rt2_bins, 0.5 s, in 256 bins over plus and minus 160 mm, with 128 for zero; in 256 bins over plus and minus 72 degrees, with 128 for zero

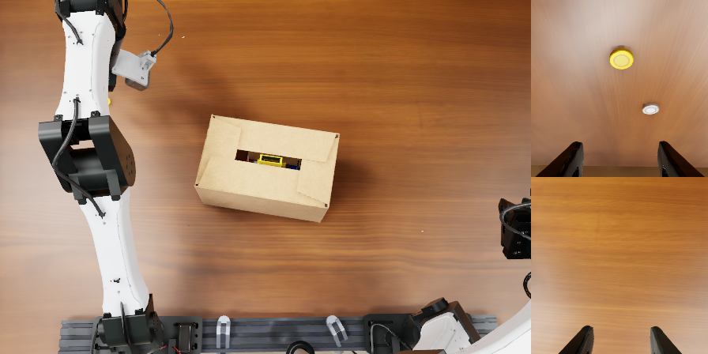R 199 -374 191, 77 2 -64, 2 -100 -1, 35. L 488 375 96, -1 45 -89, -100 -1 0, 46. Camera 29 37 896, 30 -1 -95, -1 -100 0

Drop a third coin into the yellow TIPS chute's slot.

0 128 128 128 128 128 128 157 128 129 89 128 128 128 126
